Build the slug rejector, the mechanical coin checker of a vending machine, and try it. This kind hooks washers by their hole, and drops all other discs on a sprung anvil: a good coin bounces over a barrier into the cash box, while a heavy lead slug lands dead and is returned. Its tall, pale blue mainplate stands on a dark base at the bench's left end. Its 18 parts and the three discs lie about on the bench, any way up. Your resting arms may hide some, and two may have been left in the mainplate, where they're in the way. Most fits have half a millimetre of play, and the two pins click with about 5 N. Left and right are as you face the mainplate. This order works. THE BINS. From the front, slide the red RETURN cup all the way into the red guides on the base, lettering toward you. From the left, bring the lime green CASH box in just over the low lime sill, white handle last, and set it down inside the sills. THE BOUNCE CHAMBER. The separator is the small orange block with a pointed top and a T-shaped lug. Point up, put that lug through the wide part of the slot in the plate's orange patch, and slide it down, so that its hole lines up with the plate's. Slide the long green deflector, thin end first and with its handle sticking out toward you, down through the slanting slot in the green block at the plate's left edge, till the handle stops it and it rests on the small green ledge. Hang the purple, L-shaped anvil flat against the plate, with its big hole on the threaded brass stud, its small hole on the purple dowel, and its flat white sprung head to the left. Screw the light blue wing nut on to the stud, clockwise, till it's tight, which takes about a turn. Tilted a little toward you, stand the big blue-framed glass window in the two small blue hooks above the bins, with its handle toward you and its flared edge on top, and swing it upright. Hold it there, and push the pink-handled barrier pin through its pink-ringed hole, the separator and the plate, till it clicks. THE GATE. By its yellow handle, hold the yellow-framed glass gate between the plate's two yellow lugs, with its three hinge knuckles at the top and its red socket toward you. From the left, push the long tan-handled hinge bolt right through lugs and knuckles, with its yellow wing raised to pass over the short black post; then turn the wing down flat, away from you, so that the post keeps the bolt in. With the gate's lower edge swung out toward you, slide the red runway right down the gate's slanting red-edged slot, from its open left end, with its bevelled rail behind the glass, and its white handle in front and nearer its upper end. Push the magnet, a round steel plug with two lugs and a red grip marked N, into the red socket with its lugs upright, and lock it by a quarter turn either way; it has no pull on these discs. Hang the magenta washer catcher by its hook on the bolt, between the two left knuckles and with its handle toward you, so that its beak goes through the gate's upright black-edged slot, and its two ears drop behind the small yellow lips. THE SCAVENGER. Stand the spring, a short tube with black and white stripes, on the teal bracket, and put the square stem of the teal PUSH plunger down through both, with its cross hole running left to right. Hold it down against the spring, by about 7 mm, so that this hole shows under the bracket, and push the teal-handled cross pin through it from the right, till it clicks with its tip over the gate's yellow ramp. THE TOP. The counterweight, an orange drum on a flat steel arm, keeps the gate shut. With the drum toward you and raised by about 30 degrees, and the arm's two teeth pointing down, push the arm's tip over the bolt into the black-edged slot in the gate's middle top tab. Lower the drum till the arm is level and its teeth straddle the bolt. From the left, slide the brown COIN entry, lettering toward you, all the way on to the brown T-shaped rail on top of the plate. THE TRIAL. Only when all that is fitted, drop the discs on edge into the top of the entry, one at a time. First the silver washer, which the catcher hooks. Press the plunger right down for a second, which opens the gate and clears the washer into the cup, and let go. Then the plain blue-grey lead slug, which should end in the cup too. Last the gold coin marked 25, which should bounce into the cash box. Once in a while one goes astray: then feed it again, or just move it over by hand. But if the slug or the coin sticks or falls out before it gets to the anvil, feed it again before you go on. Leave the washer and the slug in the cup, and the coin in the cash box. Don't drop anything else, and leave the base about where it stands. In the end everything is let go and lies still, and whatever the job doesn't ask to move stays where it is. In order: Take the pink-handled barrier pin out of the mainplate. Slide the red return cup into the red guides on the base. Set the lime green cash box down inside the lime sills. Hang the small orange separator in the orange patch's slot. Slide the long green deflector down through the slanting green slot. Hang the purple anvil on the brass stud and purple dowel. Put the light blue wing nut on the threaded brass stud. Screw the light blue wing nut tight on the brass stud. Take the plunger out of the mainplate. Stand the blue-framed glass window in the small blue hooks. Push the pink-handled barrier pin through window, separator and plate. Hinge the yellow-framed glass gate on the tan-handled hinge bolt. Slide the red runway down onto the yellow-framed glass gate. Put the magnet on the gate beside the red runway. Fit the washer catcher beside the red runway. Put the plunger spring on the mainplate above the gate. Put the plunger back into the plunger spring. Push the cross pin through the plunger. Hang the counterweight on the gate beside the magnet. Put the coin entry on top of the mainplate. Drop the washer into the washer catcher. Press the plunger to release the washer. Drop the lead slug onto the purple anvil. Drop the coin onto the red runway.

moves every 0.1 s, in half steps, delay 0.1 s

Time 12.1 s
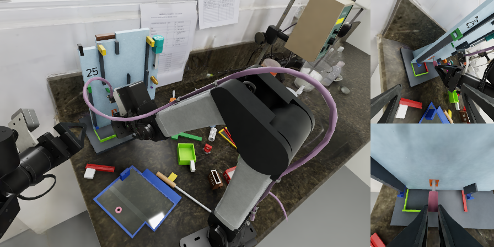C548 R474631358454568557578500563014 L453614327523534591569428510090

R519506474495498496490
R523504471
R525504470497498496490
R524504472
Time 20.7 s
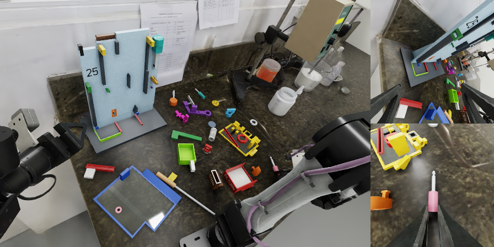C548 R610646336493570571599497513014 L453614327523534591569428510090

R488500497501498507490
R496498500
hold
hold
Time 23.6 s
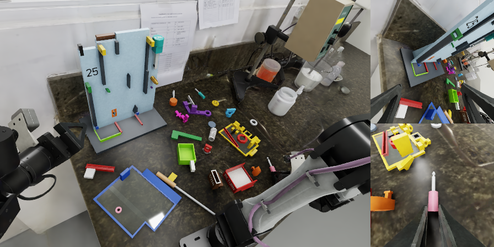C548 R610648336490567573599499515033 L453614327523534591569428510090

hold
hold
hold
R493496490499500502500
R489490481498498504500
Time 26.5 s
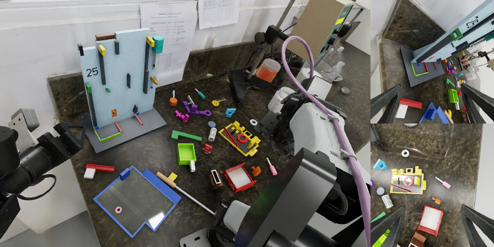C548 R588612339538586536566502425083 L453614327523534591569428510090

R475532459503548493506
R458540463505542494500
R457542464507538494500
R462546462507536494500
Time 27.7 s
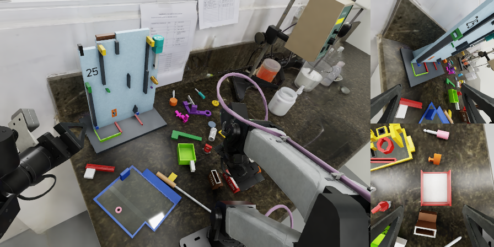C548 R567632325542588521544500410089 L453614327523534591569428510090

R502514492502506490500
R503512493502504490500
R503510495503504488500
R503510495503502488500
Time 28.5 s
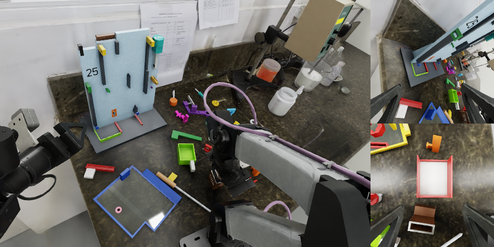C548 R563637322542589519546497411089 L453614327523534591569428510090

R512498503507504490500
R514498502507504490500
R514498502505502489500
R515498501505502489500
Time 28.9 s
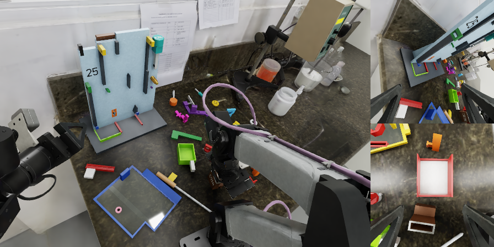C548 R563637322542589519545497411089 L453614327523534591569428510090

R513496501504502491500
R508496502505502494500
R505496504
hold
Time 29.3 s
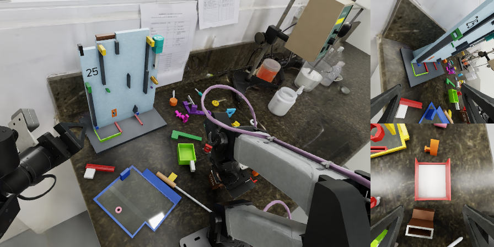C548 R564637323546586520545497411089 L453614327523534591569428510090

hold
hold
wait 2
R501504503501498503500
R503510508503498504500
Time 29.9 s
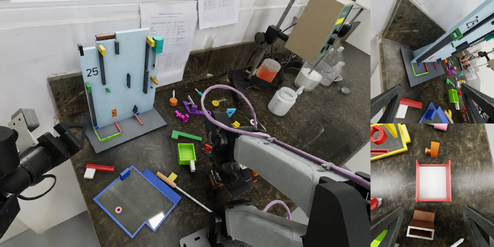C548 R565637323546586521545498410089 L453614327523534591569428510090

R505514509
R507516510503496504500
R505516509503496504500
R505516509503496504500
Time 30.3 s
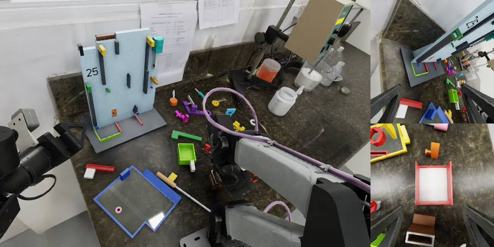C548 R566639323547585523544500410089 L453614327523534591569428510090

R503516512505496504500
R503516512504496506500
R501516512502496505500
R501516512502496505500
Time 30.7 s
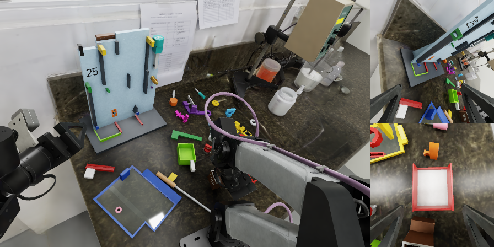C548 R568641324547585524544502410089 L453614327523534591569428510090

R499518511500494504500
R502520510500496504500
R501520512498496504500
R501518512500496504500
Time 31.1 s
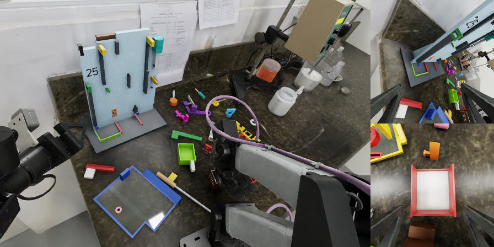C548 R569643325547585524544501410089 L453614327523534591569428510090

R501518507497496505500
R501518503497498505500
R499514502497498505500
R495510502497496505500
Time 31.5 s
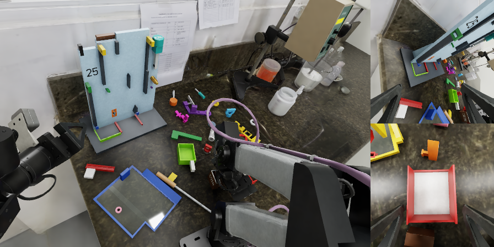C548 R570645324547585523544500410089 L453614327523534591569428510090

R494506504497496505500
R495506502497496505500
R495506502497498505500
R495506502497498505500
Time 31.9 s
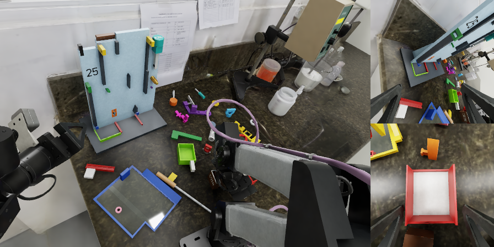C548 R570646324546585523544500410089 L453614327523534591569428510090

R495506502
R496502503
R498500504
hold
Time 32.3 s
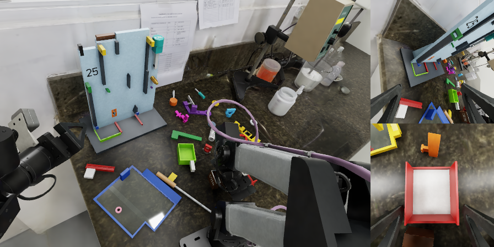C548 R570646324545586523545500411089 L453614327523534591569428510090

hold
hold
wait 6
R499498502503500499460
R500498500501500498460
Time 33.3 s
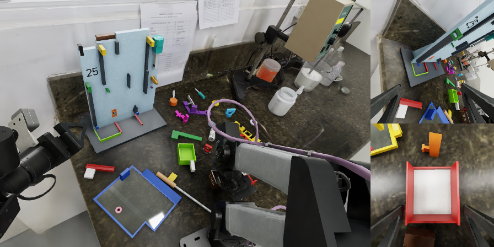C548 R570646325545587523545500411070 L453614327523534591569428510090

R500500500500500500460
R500500500500500500460
R500500500501500498460
R500498500501500498460
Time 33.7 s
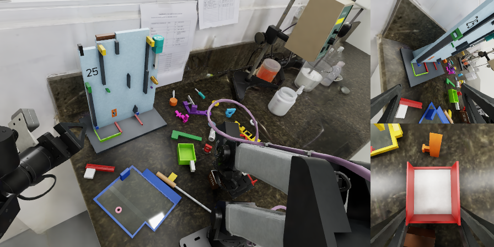C548 R570646325545587523545501411068 L453614327523534591569428510090

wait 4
R502490492496500498490
R503482484494500499490
R501468483492498498490
R501460487492494498490
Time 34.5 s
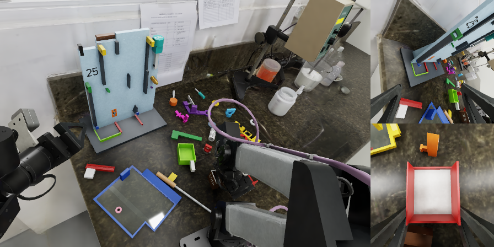C548 R570644324545587522545500411068 L453614327523534591569428510090

R497450488489486499490
R493446486487476499490
R489436486487464500490
R482434487486456502490
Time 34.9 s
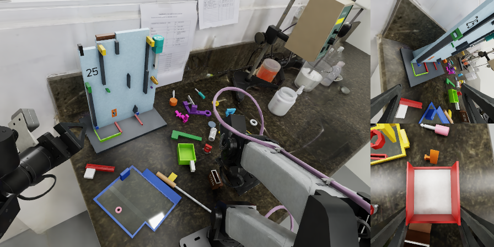C548 R569635324544586525551499414068 L453614327523534591569428510090

R476430491488450503490
R470432493488446503490
R464434496490442502490
R458438500492442503490
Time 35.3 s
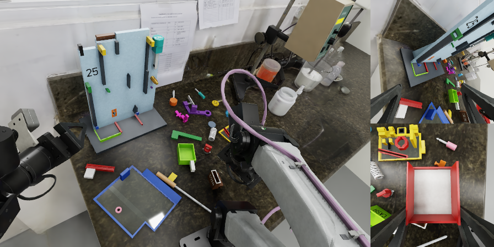C548 R567623324538586533569498428068 L453614327523534591569428510090

R452444504494440504490
R447448509496440505490
R443456513498440504490
R436460519500442504490
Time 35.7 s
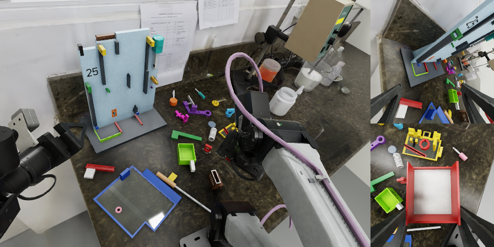C548 R561613325527586542586498449068 L453614327523534591569428510090

R430468522502442505490
R428472526504442506490
R422480530505442504490
R416484533506442505490
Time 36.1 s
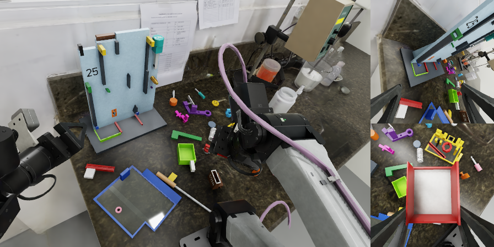C548 R552610327515587547597497474068 L453614327523534591569428510090

R405488542508442506490
R400490548511442510490
R397496551513444510490
R394500552514446513490
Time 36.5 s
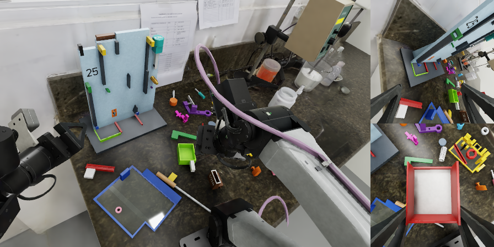C548 R539612331502588548600496502068 L453614327523534591569428510090

R413498543514458513490
R413508539512460512490
R410518537511458510490
R411520535510458511490
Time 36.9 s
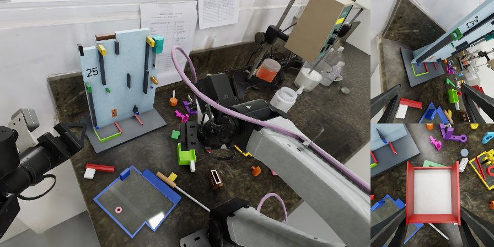C548 R528614336492587549598497522068 L453614327523534591569428510090

R408524536510458511490
R405524537512458512490
R399528537510456511490
R398534534509458513490
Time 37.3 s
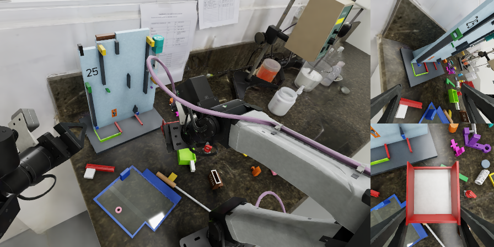C548 R517621339483587547592497539068 L453614327523534591569428510090

R400536535507460512490
R401536531507460512490
R406538531507464512490
R414534528507468512490
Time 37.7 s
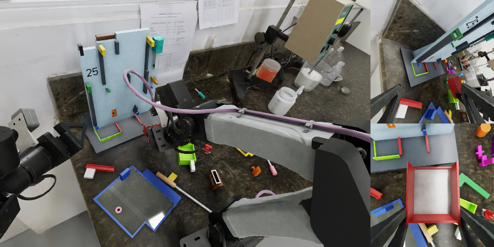C548 R507630343477588542585497553068 L453614327523534591569428510090

R424526526507472512490
R437522526506478511490
R446514526505484513490
R451508525505488513490
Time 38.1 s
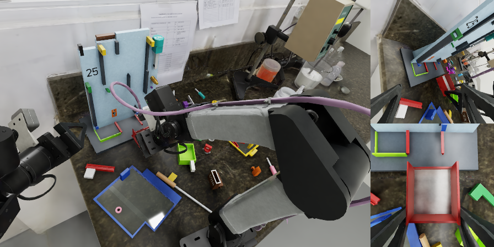C548 R501638345475589539580496560068 L453614327523534591569428510090

R453502524507488514490
R457494522507490514490
R461494517505490513490
R465496514504490511490
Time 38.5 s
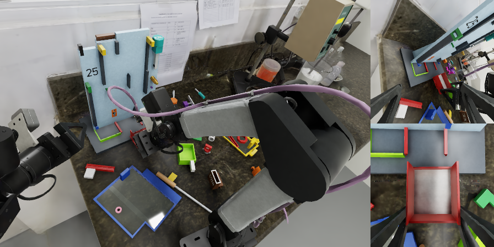C548 R500640347475589539580496560068 L453614327523534591569428510090

R465500513502492510490
R469504510500492509490
R469502510500492509490
R471496511501492512490
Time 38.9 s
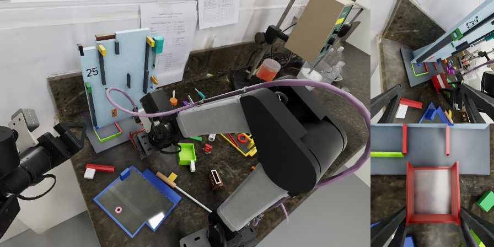C548 R499642347475589538579496561068 L453614327523534591569428510090

R472494507502492510490
R476494504502492510490
R476494504502492510490
R476494504502492510490
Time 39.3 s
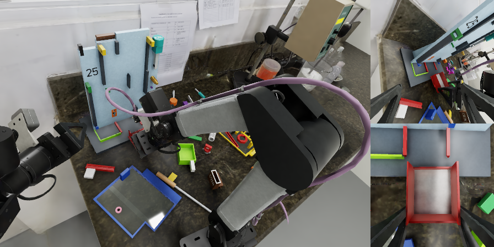C548 R498642348474589538579497561068 L453614327523534591569428510090

R479494503500494509490
R483494503501496507490
R488494503
R492496503
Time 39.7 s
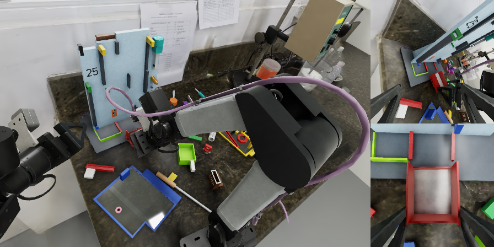C548 R496642348470588538578499563068 L453614327523534591569428510090

R496498503
hold
hold
hold
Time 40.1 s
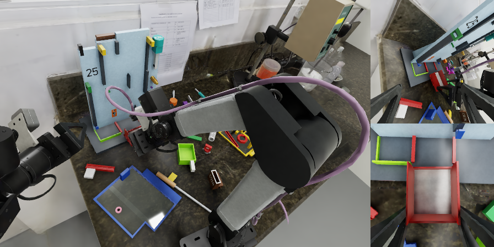C548 R495642348469587538578500563068 L453614327523534591569428510090

R500504500495500497490
R497508501489500495490
R494508504489500495490
R496510503491502496490
R503510499491502496490
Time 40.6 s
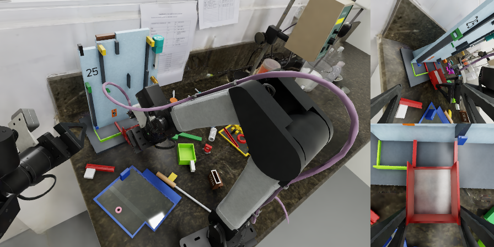C548 R493642350470588536577501564068 L453614327523534591569428510090

R507508494493502497490
R508506493495502497490
R508506493
R508506493
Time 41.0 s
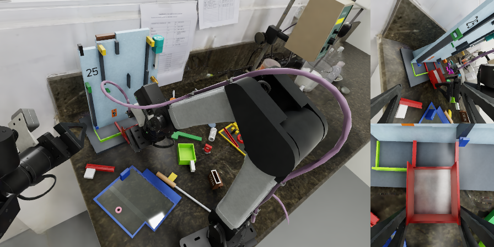C548 R492642351470589535577501564068 L453614327523534591569428510090

R508506493
R508506493
R508506493
R507504494
R504504495
R504502497
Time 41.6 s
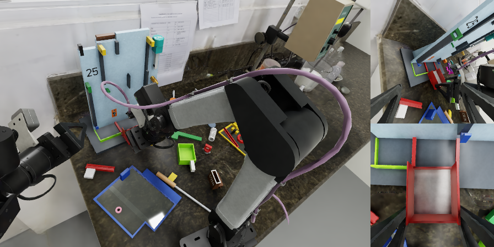C548 R493642350471589534577501563068 L453614327523534591569428510090

R504502497
R504502497
R502502496
R502502496
R502502496
R502502496
R502502496
R502502496
R504502497
R504502497
R502502496
R502502496
R502502496
R504502497
R502502496
R502502496
hold
R504502497
R505504498
R505504498
R505504498
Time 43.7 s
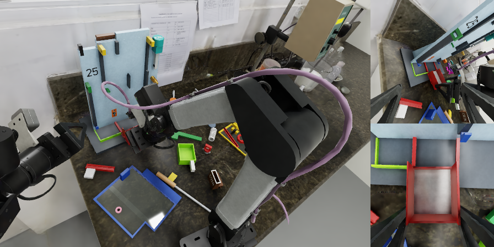C548 R493643350470589534577501563068 L453614327523534591569428510090

R504502497
R504502500
R504502500
hold
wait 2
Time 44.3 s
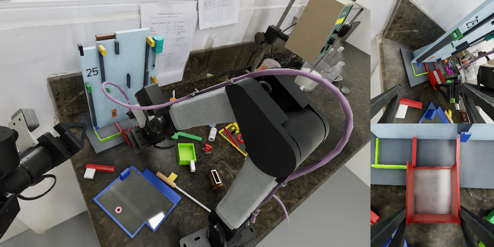C548 R493642350470589534577502564068 L453614327523534591569428510090

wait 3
R501502503499502497490
R501504507
R501504507
R501504507
R501504507
R499504506
R499504506
R500504504
R501504503
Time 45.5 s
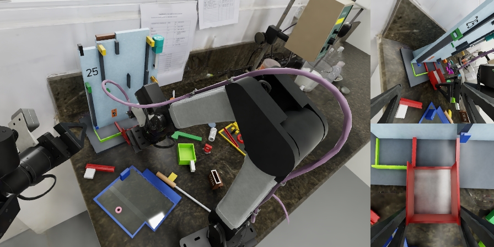C548 R493642350470590533577502563068 L453614327523534591569428510090

R501504503
R499504502
R502506505
R503506508
R504506506
R503506504
R502504501
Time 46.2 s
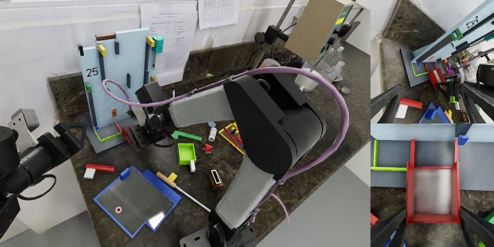C548 R493642351470589534577502563068 L453614327523534591569428510090

R502504501
R502504501
R502504501
R502504501
R502504501
R504504502
R505504503
R507504503
R507504503
R509506504
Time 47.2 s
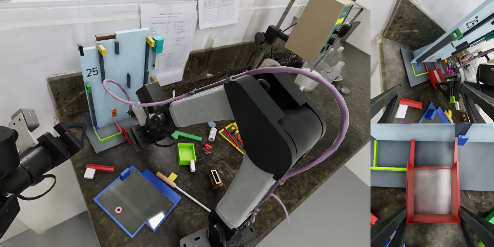C548 R493642351470589533577502564068 L453614327523534591569428510090

R509506504
R509506504
R510506502
R510506502
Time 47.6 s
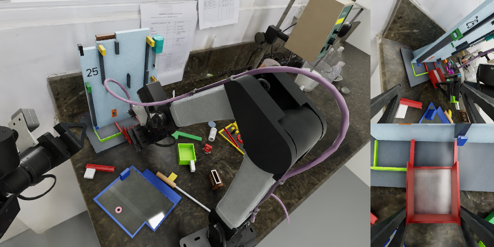C548 R493642351469589533577502564068 L453614327523534591569428510090

R508506502
R508506502
R508506502
R508506502
R508506502
R511506501
R511508501
R511508501
R511508501
R512508499
R512508499
R512508499
R512508499
R512508499
R512508499
R512510499
R512510497
R512510497
R512510497
R512510497
R512510497
R512510497
R512510497
R512510497
R512510497
R510510498498504495509
R507510499500504496500
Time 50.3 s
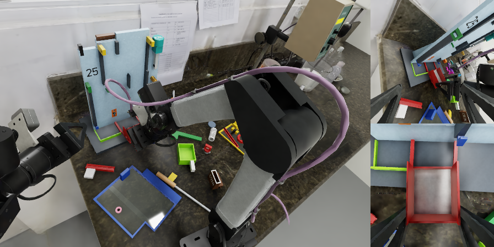C548 R493643351469589533576503565068 L453614327523534591569428510090

R506508501500504496500
R503502504
R502502505
R502502505
R499502506502508496500
R497502505502510496500
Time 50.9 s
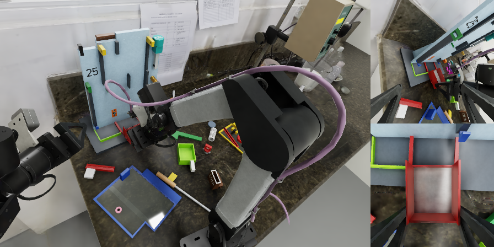C548 R494643351470590532576503565068 L453614327523534591569428510090

R493502506502512496500
R491502505503514499500
R489500504503516499500
R489500504503516499500
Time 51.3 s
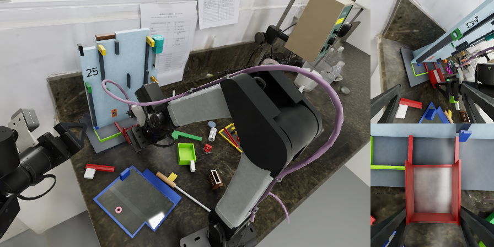C548 R493644351472590533578501563068 L453614327523534591569428510090

R491500505503514499500
R495500506503512499500
R493498510507508503500
R491494515511504505500
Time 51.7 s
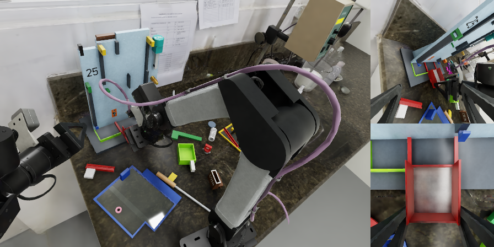C548 R492644351474591533580501560068 L453614327523534591569428510090

R487492518514502507500
R486492520514502507500
R484490525514502507500
R480490528514502507500
